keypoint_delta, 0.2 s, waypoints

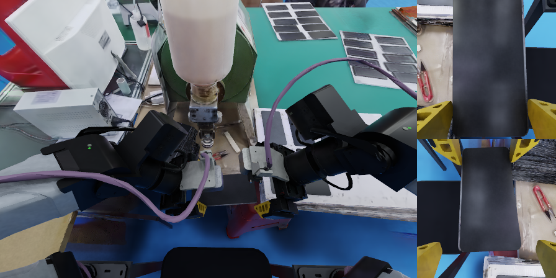R 101 380 129, -57 82 0, -1 0 100, 90. L -21 412 126, 60 80 3, 4 0 -100, 71. Camera 561, -1 84 54, 100 1 0

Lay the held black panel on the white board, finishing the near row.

R499500499501500494501501503 L501498499501499505503500493
